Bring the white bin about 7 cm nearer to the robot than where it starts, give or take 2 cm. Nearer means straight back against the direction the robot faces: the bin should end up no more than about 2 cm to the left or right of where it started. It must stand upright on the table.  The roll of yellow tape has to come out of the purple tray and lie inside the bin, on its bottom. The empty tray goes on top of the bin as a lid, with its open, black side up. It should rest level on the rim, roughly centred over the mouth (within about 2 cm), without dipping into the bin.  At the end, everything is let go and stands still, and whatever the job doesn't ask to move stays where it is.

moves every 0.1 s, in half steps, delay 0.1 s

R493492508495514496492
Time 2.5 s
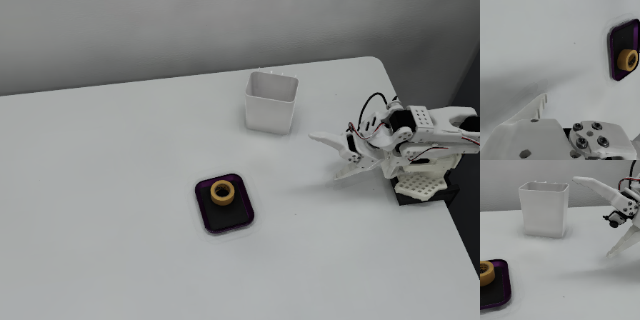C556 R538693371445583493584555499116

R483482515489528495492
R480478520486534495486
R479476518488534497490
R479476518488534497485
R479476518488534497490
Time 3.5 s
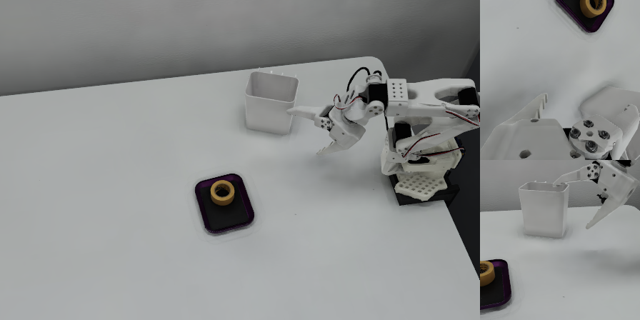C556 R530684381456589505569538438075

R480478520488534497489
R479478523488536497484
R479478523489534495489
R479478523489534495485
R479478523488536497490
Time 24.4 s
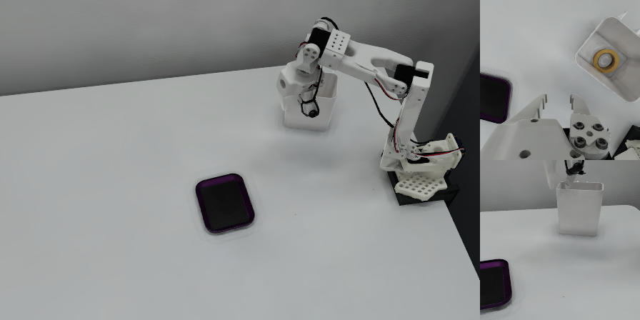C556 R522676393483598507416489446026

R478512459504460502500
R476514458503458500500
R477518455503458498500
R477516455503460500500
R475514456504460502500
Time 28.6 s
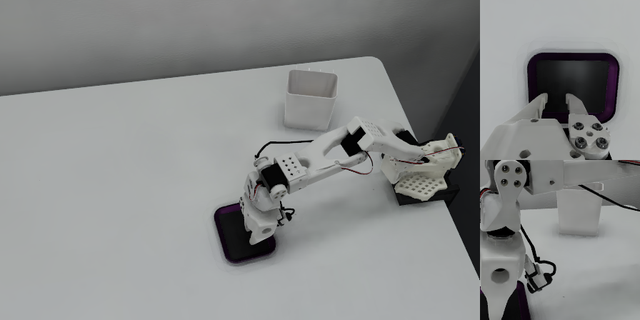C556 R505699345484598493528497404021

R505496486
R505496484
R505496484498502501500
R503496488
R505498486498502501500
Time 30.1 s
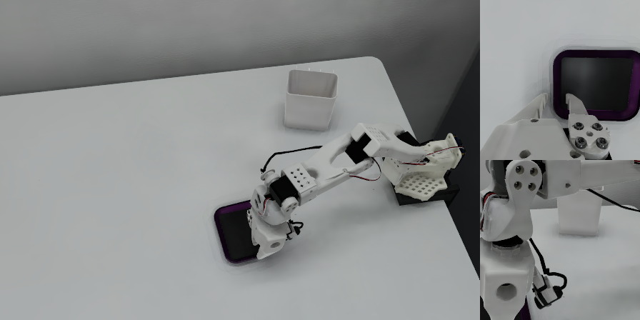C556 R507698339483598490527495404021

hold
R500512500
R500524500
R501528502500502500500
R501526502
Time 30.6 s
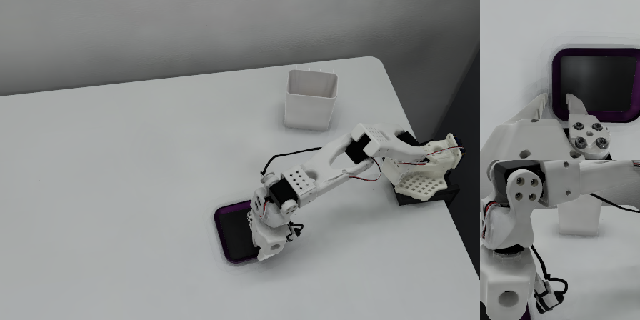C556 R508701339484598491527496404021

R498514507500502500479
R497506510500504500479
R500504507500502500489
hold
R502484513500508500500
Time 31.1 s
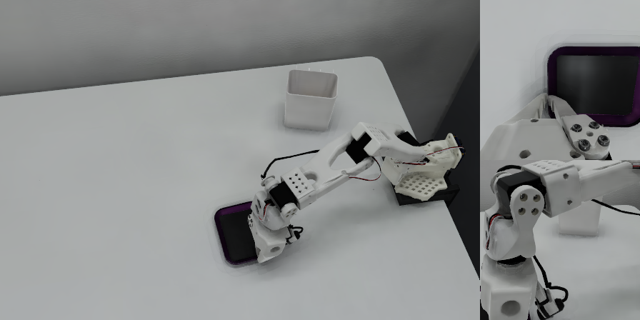C556 R508703339483598491526495404002

R505468526500514500500
R506458538498520501498
R503450538495522506498
R499466523496514505498
R496484508498504504498
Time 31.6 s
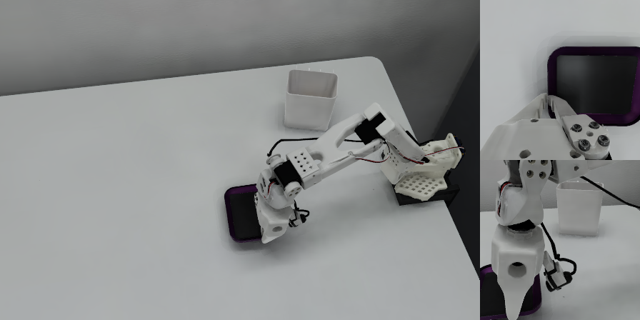C556 R510697347485599493512495401002

R496492501
R497492500
R497492500
R497492500
R497492500
R497494500
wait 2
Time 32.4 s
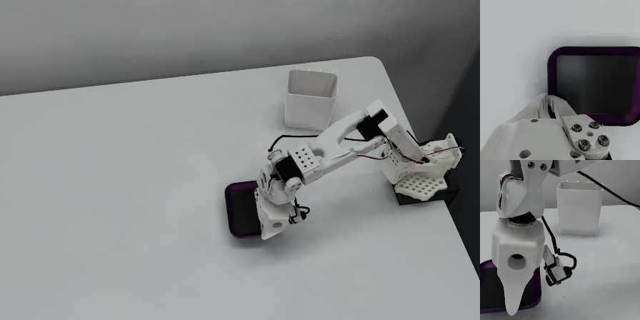C556 R510696347484598493512495401002

hold
R509484523
R520468545501502502498
R529452570504506502498
R537448582506508501498
R538444589504514502498
R539446590506518501498
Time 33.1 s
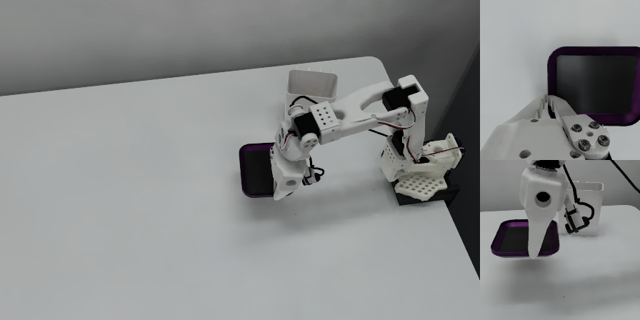C556 R517683364481598496504497400002

R532456578504518499498
R526466563503518500498
R524470557504516499498
R514480537503510500498
R512486541502514503498
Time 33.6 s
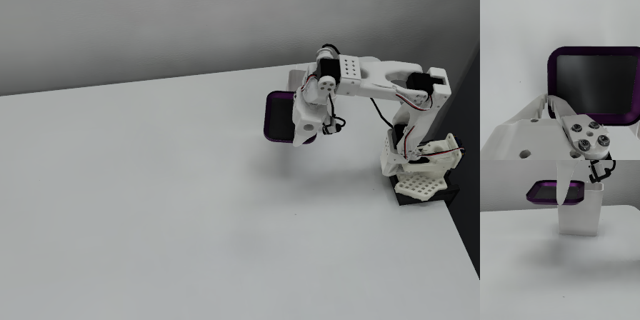C556 R524675380483598502487500401002

R520488557503520500498
R524488564503524498498
R521496556503522498498
R517500550503520500498
R514504542503516500498
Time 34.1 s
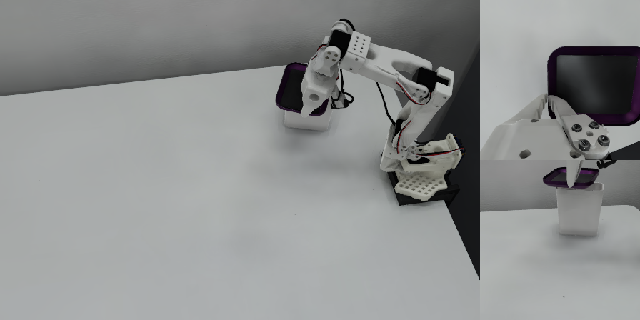C556 R529672393484599507470502405002

R512504533502512499498
R509504523502508499498
R505512514
R502518509502500499498
R500518507
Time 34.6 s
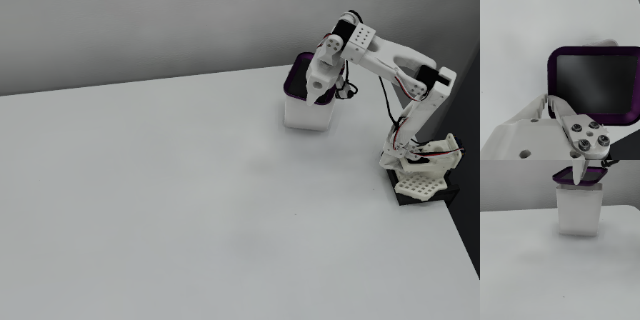C556 R532674399486599508461502408002

R500516507500502500498
R500514507
R500514507
R499512506
R498508504
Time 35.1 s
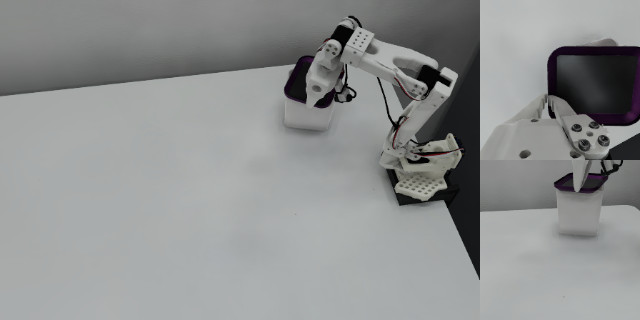C556 R533677400486599509459503409002

R500506503
R501506502
R501506502
R498504501
R498506501
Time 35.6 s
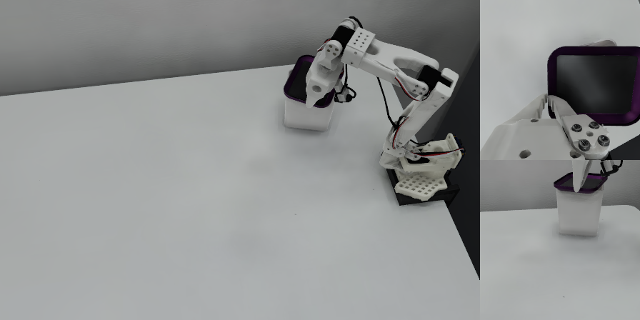C556 R533677400485598510459503409002

R500504500
hold
hold
hold
R500498497500498500514
R499494496500498500514
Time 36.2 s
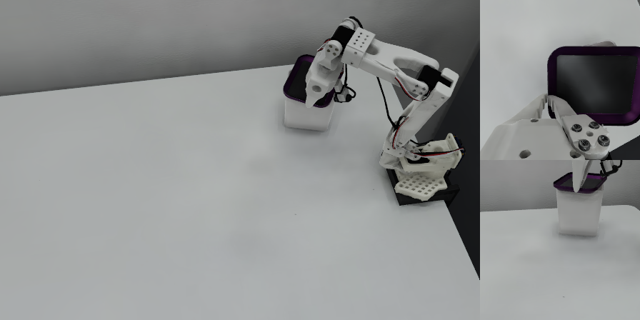C556 R532677400485598510460503408003

R500472490501496502515
R502448486502494506507
R508448474507490517506
R513458463511484525500
R511478475507488512500
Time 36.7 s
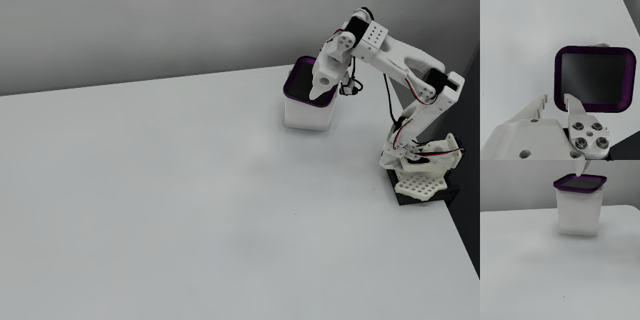C556 R533668397473595514465504406021

R505494489
R502500496
R502500496
R502500496
R502498496
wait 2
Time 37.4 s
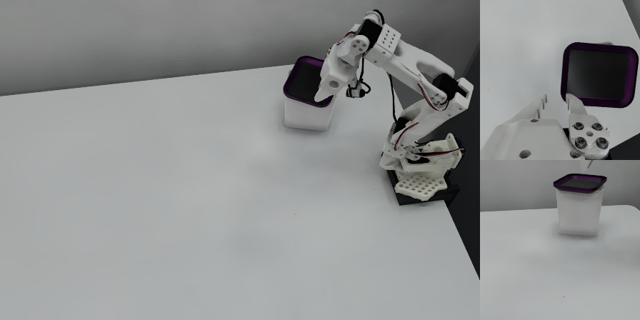C556 R534667395473595514467504406021

hold
hold
hold
hold
hold
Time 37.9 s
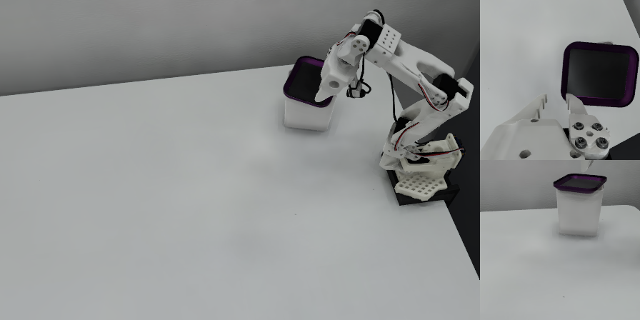C556 R534667395473595514467504406021

hold
hold
hold
hold
hold
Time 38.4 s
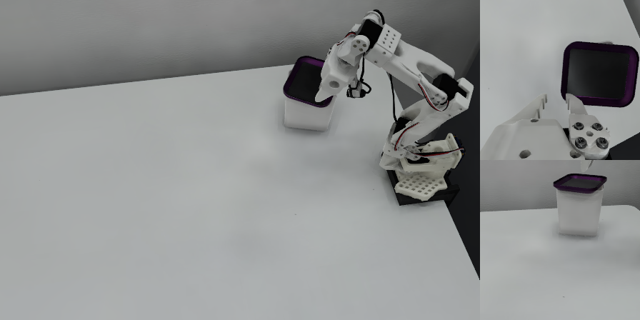C556 R534667395473595514467504406021

hold
hold
hold
hold
hold
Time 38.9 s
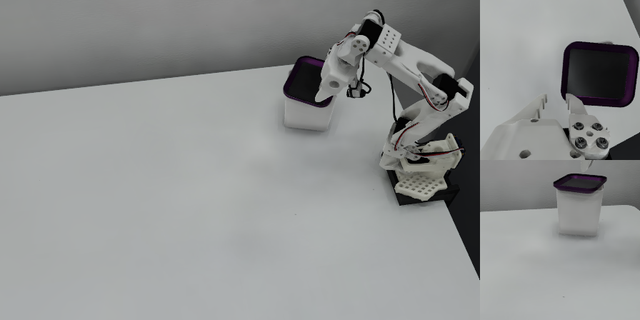C556 R534667395473595514467504406021

done
